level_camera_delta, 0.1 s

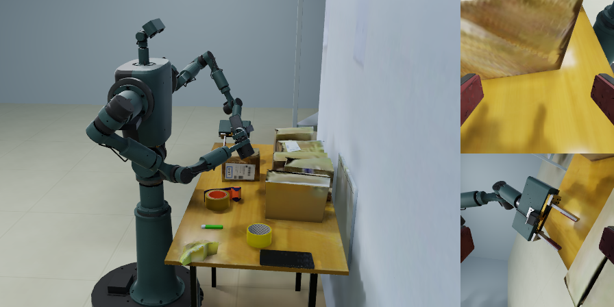R 49 623 1995, 6 24 97, 34 91 -25, 86. L 12 745 2145, -10 57 -82, -99 0 12, 72. Camera 850, 0 34 94, 100 0 0

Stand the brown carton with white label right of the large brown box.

R493510518485497514500 L500500500500500500499
